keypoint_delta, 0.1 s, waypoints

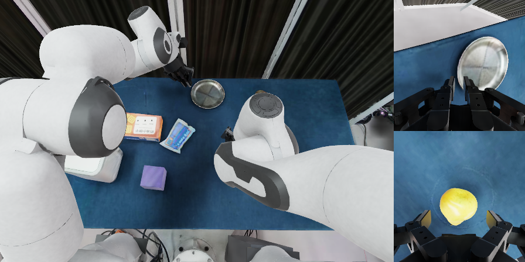R 147 766 227, 0 100 -1, 81 -1 -58, 85. L -40 802 519, 39 91 -11, 88 -40 -25, 15. Camera 867, 0 93 36, 100 0 0

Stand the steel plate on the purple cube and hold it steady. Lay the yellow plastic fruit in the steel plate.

R500503500499499499500499500 L501507501505498502496502503
